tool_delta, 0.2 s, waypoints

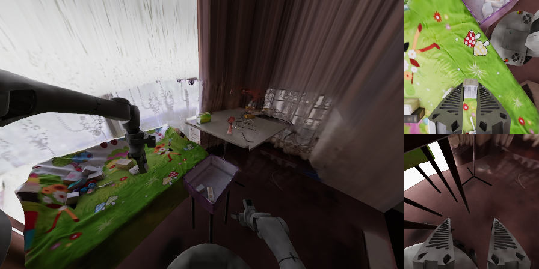R 252 855 390, 0 87 50, 100 1 0, 119. L -353 499 488, -5 100 -2, 18 -1 -98, 39. Base. Camera 598, -1 50 87, 100 1 0

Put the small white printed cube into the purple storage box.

R500500500 L569509485499500522497 B500500496
